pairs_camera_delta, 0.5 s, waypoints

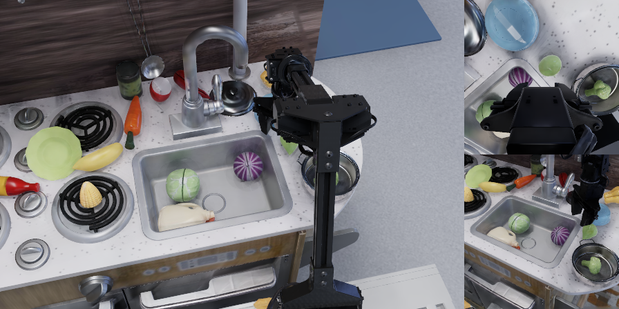R 82 -44 1026, 0 63 78, 90 34 -28, 35. Camera 862, 0 -60 -80

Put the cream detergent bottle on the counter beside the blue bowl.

position x=-81 y=+64 z=-18 rotation rx=-9.2 ry=+23.8 rz=+23.2 grip=-2
